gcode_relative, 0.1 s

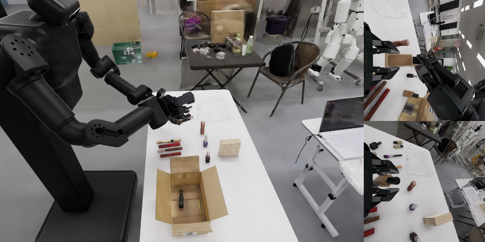R 523 69 174, 56 43 -71, 12 -88 -45, 38. L 487 100 115, 84 -48 -26, -50 -87 0, 33. Camera 492 -793 860, 0 77 -64, 100 -1 0

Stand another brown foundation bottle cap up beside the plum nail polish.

T1 G91 G1 X1.3 Y0.8 Z-1.8 A0.0 B0.0 C0.0 S39.6
T2 G91 G1 X0.0 Y0.0 Z0.0 A0.0 B0.0 C0.0 S0.0
